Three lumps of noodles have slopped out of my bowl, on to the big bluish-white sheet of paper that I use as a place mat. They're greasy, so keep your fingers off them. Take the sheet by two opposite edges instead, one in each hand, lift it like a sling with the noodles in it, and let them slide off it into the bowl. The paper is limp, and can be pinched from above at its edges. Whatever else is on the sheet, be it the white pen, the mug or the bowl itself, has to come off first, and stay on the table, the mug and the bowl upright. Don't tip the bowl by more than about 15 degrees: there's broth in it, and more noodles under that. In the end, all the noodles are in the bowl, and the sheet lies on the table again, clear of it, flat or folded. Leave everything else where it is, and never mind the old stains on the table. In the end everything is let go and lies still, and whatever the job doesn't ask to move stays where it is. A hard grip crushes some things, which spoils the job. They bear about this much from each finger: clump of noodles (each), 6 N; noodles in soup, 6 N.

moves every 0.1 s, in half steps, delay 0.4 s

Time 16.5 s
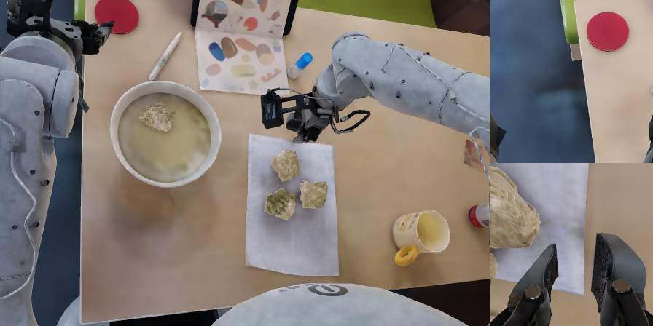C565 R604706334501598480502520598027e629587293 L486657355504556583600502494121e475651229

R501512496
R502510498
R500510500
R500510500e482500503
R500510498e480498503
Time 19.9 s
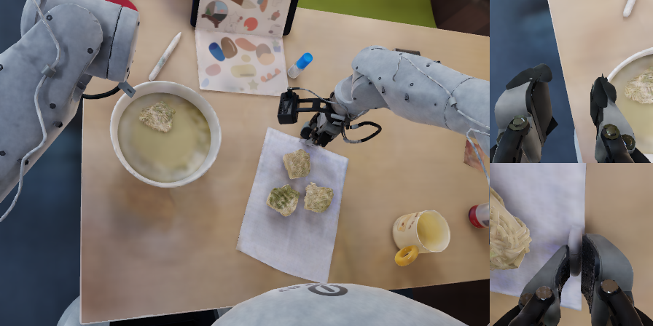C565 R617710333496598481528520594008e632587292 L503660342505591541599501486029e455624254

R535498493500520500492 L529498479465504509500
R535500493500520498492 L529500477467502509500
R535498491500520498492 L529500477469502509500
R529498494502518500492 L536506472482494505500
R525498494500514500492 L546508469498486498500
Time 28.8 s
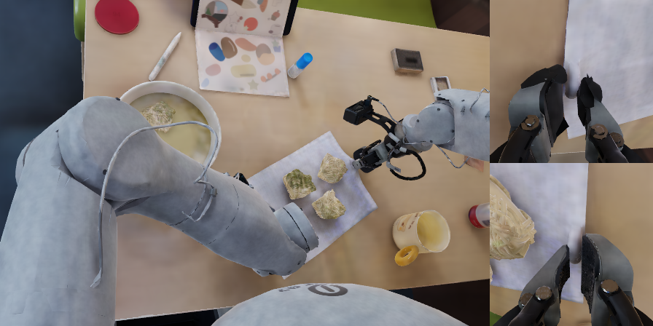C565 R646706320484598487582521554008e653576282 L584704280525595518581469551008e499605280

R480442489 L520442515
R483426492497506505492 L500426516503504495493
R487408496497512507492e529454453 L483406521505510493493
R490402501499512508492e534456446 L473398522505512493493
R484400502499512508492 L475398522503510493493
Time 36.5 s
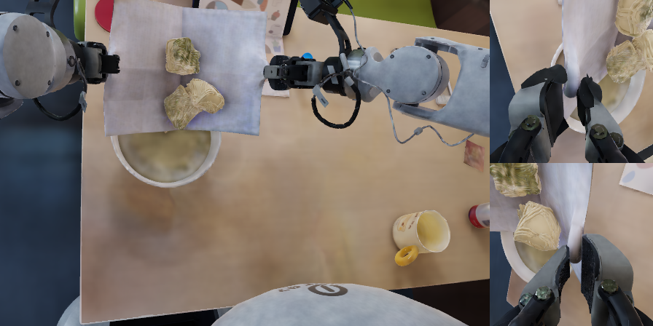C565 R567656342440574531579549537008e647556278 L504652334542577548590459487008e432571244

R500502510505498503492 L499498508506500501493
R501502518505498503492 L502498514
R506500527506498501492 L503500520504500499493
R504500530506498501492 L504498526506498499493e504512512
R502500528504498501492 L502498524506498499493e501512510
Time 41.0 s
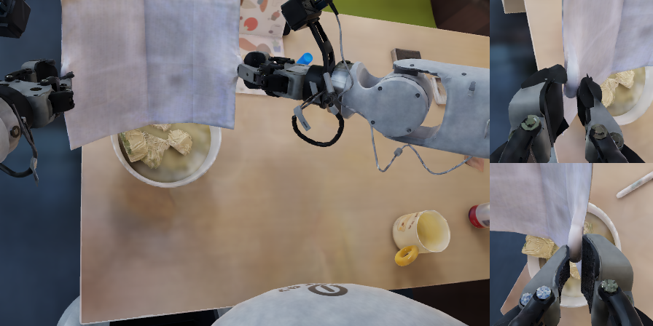C565 R551645338431564534570546555008e647555278 L489641321535568565592463489008e423581213

R494494444482502491492 L495494456481500497493
R496496444482502491492e501492494 L499494456479500497493
R498500434476504487492e501494494 L500496443473502496493
R494496446481502493492 L500496458481502497493
R494498448481502493492 L498498458482500499493
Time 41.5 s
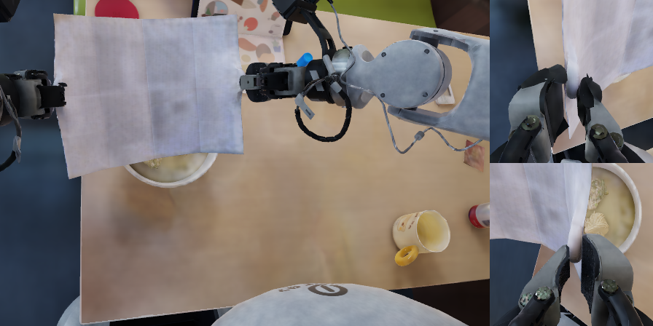C565 R551642325441578521578549539008e644549275 L488638311537581545591459499008e423580213

R498504436474504490492 L500502443473500498493
R496502448480502491492 L502500457481502497493
R498504450482500491492 L500502458482502499493
R498506436476502487492 L500504443473502498493
R498506448480502491492 L499502456480502499493
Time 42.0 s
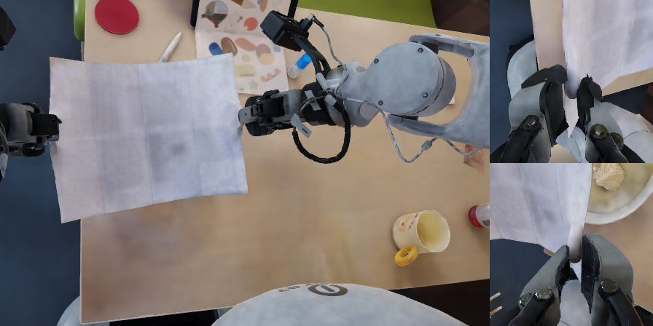C565 R551643309449586504584548525008e643547274 L488640297540588524590457508008e423581211

R497508450481500493492 L498506460480502499493
R500510445478500489492 L499510454477502497493
R498510448480500491492 L497510456480500499493
R498506472489500496492 L498506476488500500493
R500516484491500497492 L500516488490500500493
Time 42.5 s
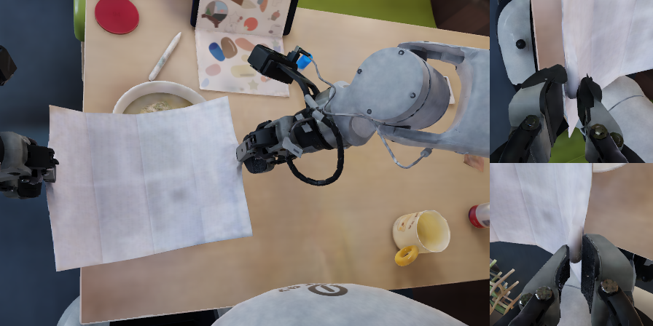C565 R552645295457589489588545514008e640545274 L489642284542591505590458514008e423581210

R500524488489500496492 L500524488488500498493
R500524488489500496492 L499526490488500498493
R499520492491500497492 L499520492490500500493
R499516494492500499492e498518512 L497516494492500499493
R499514496494500499492 L497514496
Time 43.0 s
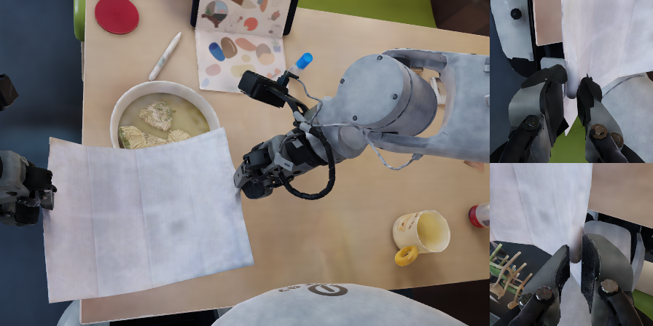C565 R552649286461589477591542509008e637547277 L489645277543590493589459519008e423581210

R499512496494502499492 L499514496494498501493
R499512496494500499492 L499514494494500501493
R499514494494500499492 L499514496494500499493
R500510498 L498508498
L498504500
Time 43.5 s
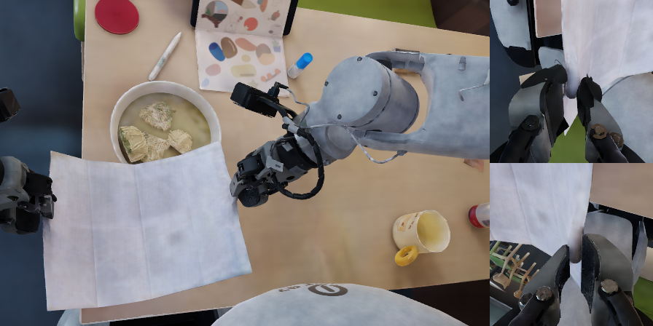C565 R552653284462588471591541506008e635550280 L489650275544589487589459522008e423580213

hold
hold
hold
hold
hold
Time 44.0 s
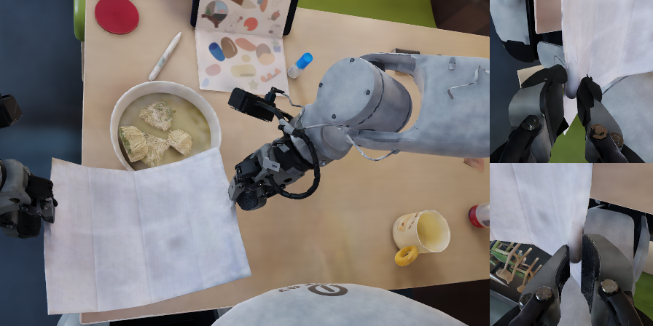C565 R552654283463587469591540504008e635552281 L489652275545588484588459523008e423580215

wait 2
R499504504 L499504504
R499508508 L499508508
R500514512 L500512512
R500516514 L498516514
R498516516 L496516517
R499514518 L499514518
R499510520 L499510520
R499508522 L499508520
R500504514 L498504512
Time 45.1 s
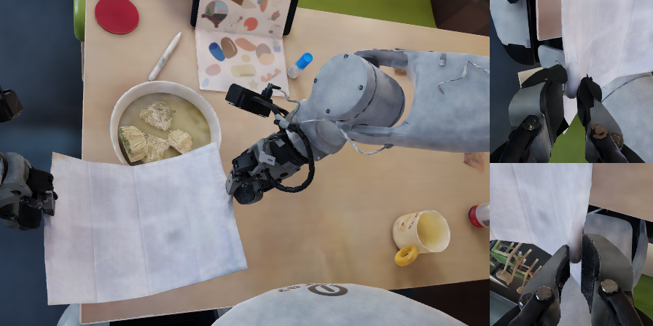C565 R552658287463587469591541504008e633553282 L488655278545588485588459523008e424578218

R500502512 L500502512
R500502512 L500502514
R500502514 L500502516
R500502514 L500500514
R500502514 L500500514
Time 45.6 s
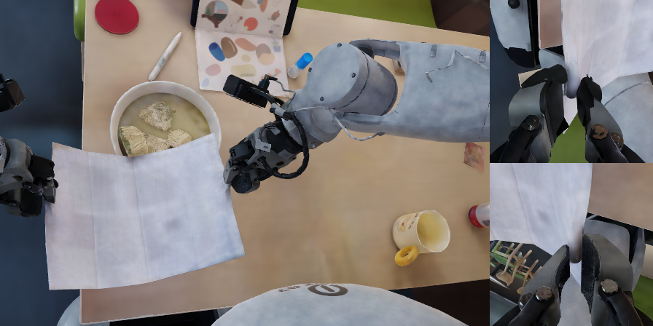C565 R552659291463587469591541504008e631555284 L488656282545588484588459523008e425577223

R500504514 L500500516
R500504510 L500500512
R501502506 L499498508
L501498504
hold
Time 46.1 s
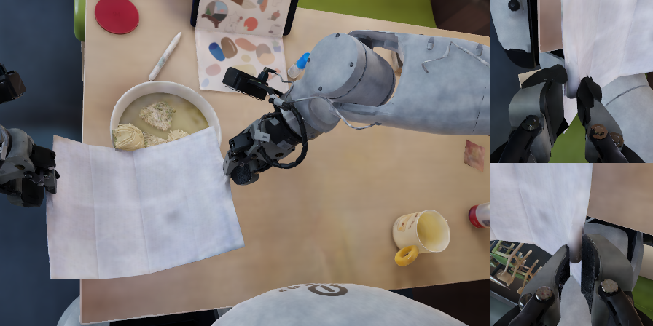C565 R552660295463587469591541504008e631556285 L488657286544588484588460523008e425576227

hold
hold
hold
hold
hold
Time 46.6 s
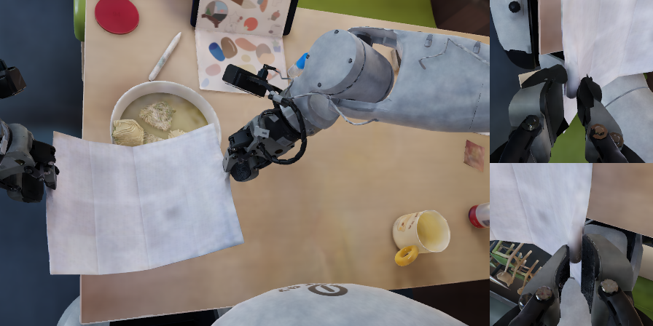C565 R552660295463587469591540504008e630556285 L488657287544588484589460523008e426575228

hold
R501498504 L501500506
R501498508498502498492 L502498512496502501493
R500498514496502499492 L501498518
R501498518496502499492 L500498524496502499493
R503500520496502499492 L499498522494502499493
R502500516496502499492 L499500520
R502500512 L500500516496502501493
R501500506 L499500508
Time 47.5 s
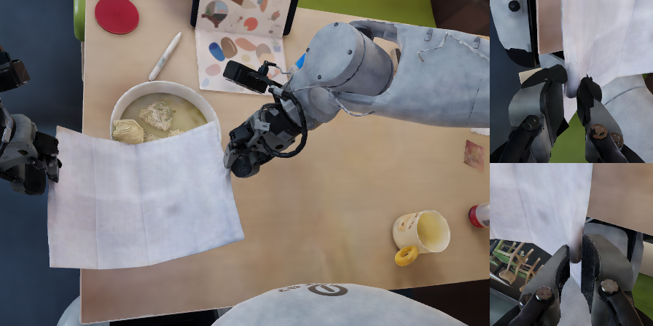C565 R552659298463587467592540503008e629557285 L489656290545587481588459523008e427574233

R501500506498502498492 L499500508
R501500508 L500500510
R500500510496502501492 L502498514498502498493
R501500508 L502498512
R501502506 L499500506
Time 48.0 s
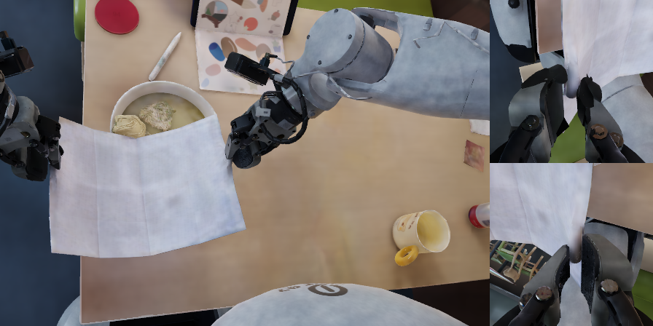C565 R552659300463586465592539500008e628558286 L488656294544587478589460523008e429573238

hold
Le505492505
Le505492505
hold
hold
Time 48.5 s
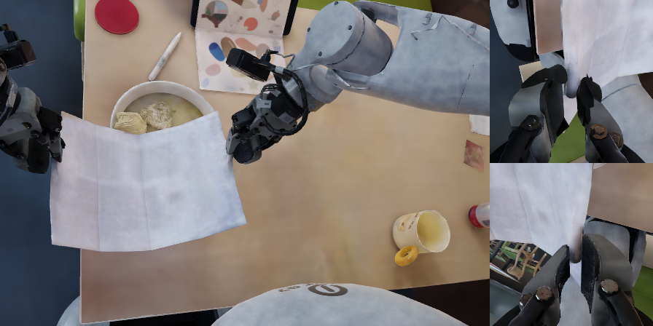C565 R553659302463585464592540499008e628559287 L489656296545586477589460523008e430573241

hold
hold
hold
hold
hold
hold
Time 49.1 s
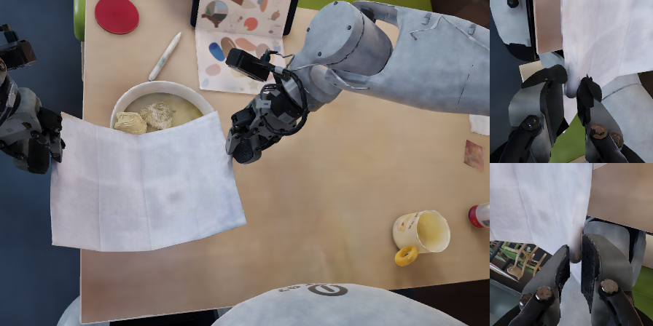C565 R552659302463585464592540499008e628559286 L489656296545586477589460523008e430572241

R505480481508500501492 L506482483506500501493
R511462464516500502492 L511462466516500500493
R537462474516498502492 L540468468516498500493
R560478493512494500492 L564482480514496500493
R561490501510496500492 L562488485510498500493
R560496507508496499492 L561496491508496501493
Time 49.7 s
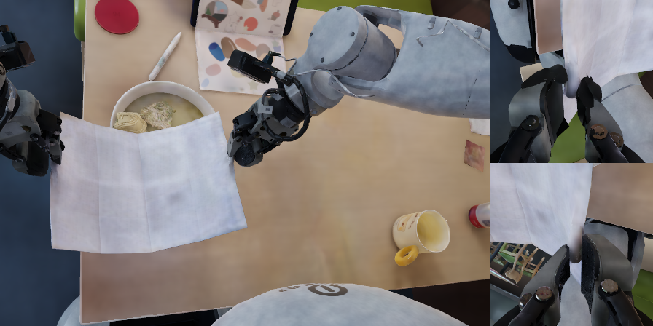C565 R554656299463587469592540501008e631556284 L489653293544588482589459521008e429571238

R565502515506494499492 L569504500506494501493
R569506518504494499492 L572510497504496499493
R571508518504494499492 L572510497504498501493
R569506518506496499492 L572510497504496501493
R569506518506496499492e545512479 L572508497504496501493e519512544
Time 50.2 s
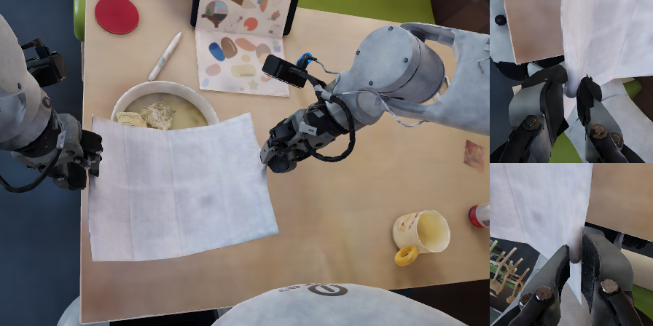C565 R569654300465590475592539510008e643551277 L505651291545589493588458523008e428572234

R569506518504494499492e543514479 L572510495502496502493
R567506518504496499492 L576510497504496501493
R568506520506496499492 L572510497504498501493
R570506520506494499492 L572510495504498501493
R570506520506496499492 L572510497504496501493
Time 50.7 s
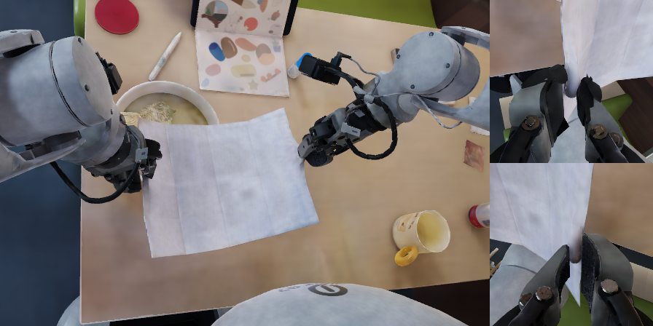C565 R587656305467592477591537518008e652552272 L523653292544590499587458526008e433572245

R570506520506496501492 L574510495504496501493e551490559
R570506520504496501492 L574510497504496501493e557484558
R570508520504496499492 L569510502505496503493
R568508520506496499492 L571510503505496503494
R568506520506496499492e532522481 L573508501504496501494
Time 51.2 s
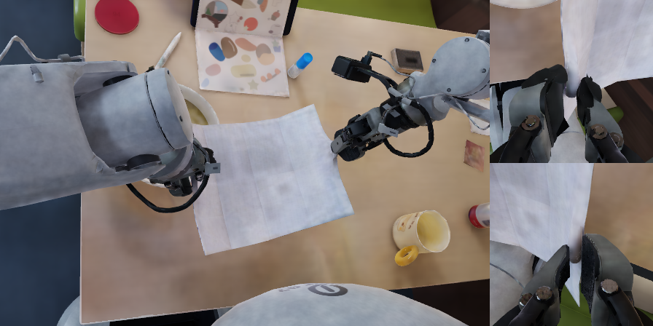C565 R604658310469593480590535526008e660554268 L542655293543590506586457529008e442574259

R568506520506496501492e532524481 L575508501504496501494e574490546
R564508521507496503492 L573510501504496501494e577486543
R565518516506496499492 L567518500507496503494
R563526515506496499492 L564528496505494503494
R558530511504494499492 L565532490503494504494
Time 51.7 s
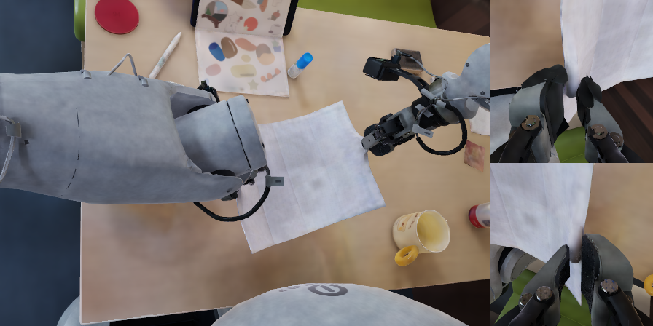C565 R622660315471594483588533533008e666557264 L560657293540591511585458532008e458574272

R549544505504496497492 L553544486501494504494
R539558502503496495492e509530509 L539556480499494504494
R534564497501496496492 L529566477497494505494
R526566496500496498492 L525568476497494505494
R521568493500496498492 L518570473497494505494
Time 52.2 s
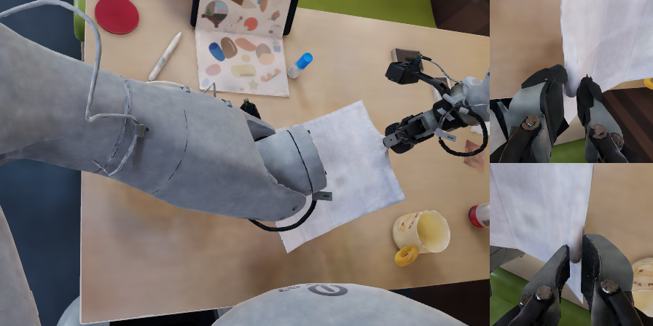C565 R637667319473595487587530540008e670562262 L575664293537591518584459535008e476576280

R519568491501494496492 L516570471495496505494
R517566491501494496492 L516572473495496505494
R517566491501494496492 L518570475497494505494
R515562492501496496492 L517566475497496505494e529560494
R509542493 L511544482e515546494
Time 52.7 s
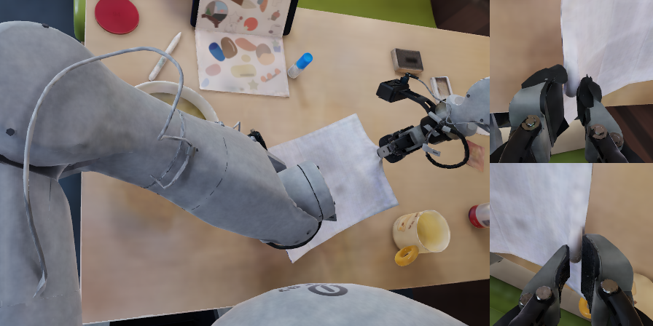C565 R644684319477597487586526545008e670569266 L581680288532593517584464540008e488587283

R506534497 L502536488
R505534503500498498492 L497534492498498502494
R504532501 L495536491
R502526502 L497530494
R504522501 L497524494
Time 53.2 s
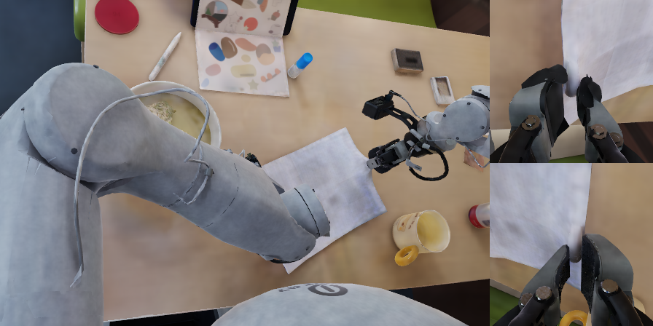C565 R647697317480597488585523547008e668575270 L584693284529594517584466543008e495597282

R502518502 L497518494
R502514500502500498492 L499516496
R502514502 L499516496
R500514500 L499516496
R502514500 L497516496
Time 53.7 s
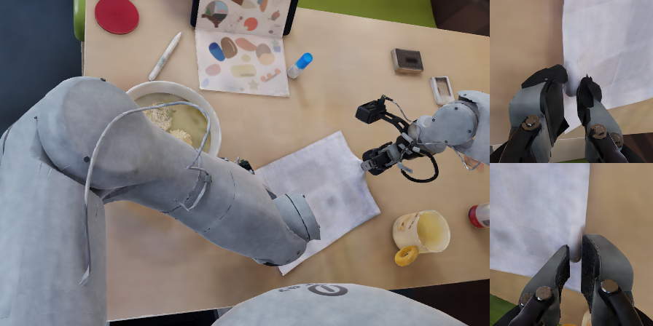C565 R648703318481597487585523548008e666579273 L584700283528595517584468544008e496601282

R500508500 L497512496
L499506496
hold
hold
hold
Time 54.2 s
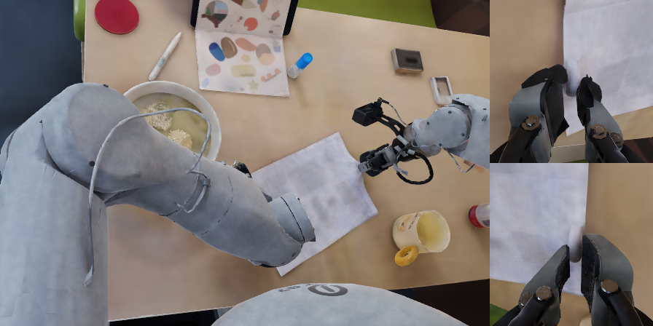C565 R649706318482598488585522548008e665581274 L583703282528595517584468544008e497603281

hold
hold
R500500502500500500532 L500502500498500502534
R500500502500500500532 L500500500498500502534
R500500500500500500525 L500500500500500500525
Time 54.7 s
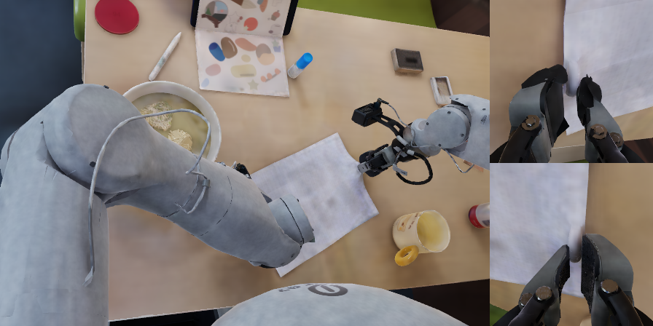C565 R649706318482598488585522548008e665581274 L583703282528595516584468544008e497603281

R498500498500500500507 L502498500500500500507
hold
hold
hold
hold
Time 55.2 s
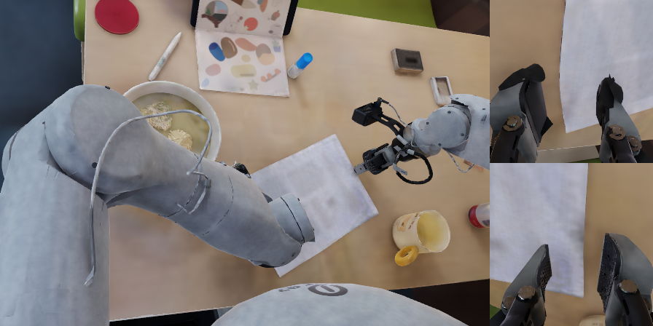C565 R649706318482598488585521548038e665581275 L583704282527595516584468545039e497603281

hold
R507474503 L491474497
R513446508 L485450494
R522418523 L478418503
R527402532 L473400510
R533396542 L474392518e444446502
R535396543 L474392518e445448498
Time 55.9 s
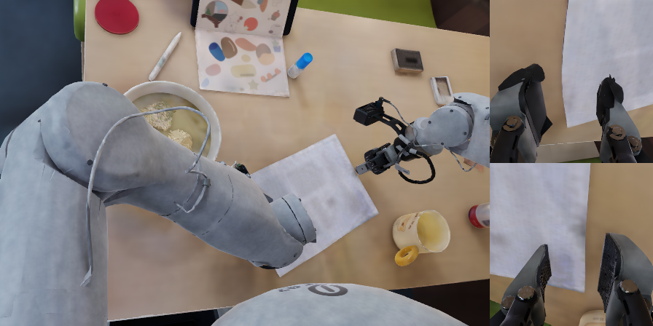C565 R650701318483598488585521548039e666578273 L582699281526595516584469545039e494600282

R523438529 L488436512
R510480513 L497476509
L498498498
hold
hold
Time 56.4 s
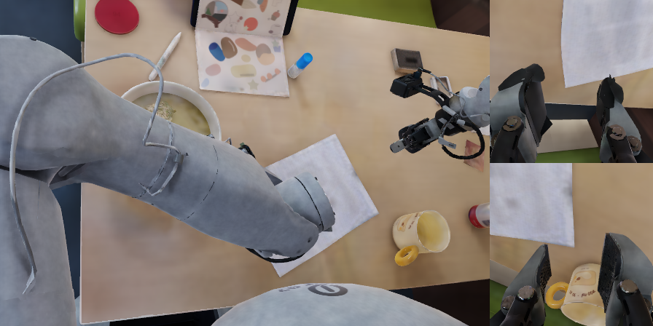C565 R657679326482598488585521548039e668570268 L576676284527595516584469545039e484589283

hold
hold
hold
hold
hold
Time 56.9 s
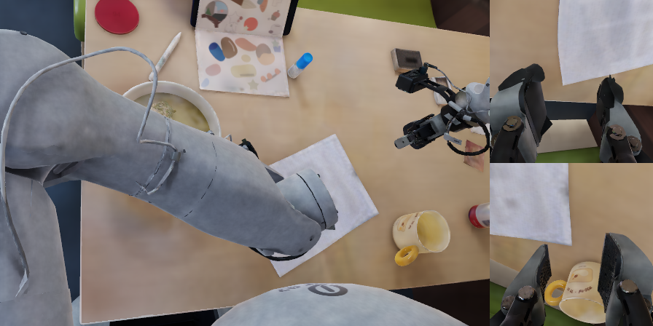C565 R657679326482598488585521548039e668569268 L576676284527595516584469545039e483588283

hold
hold
hold
hold
hold
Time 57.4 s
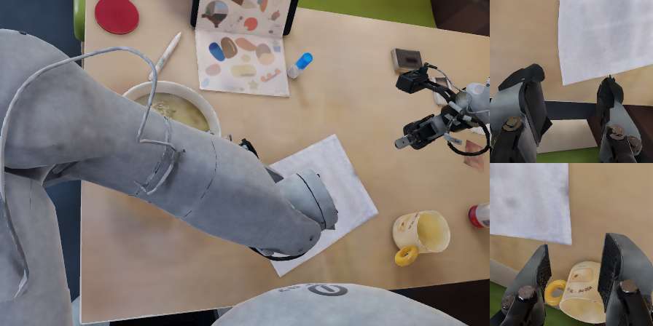C565 R657679326482598488585521548039e668569268 L575676284527595516584469545039e483588283

hold
hold
hold
hold
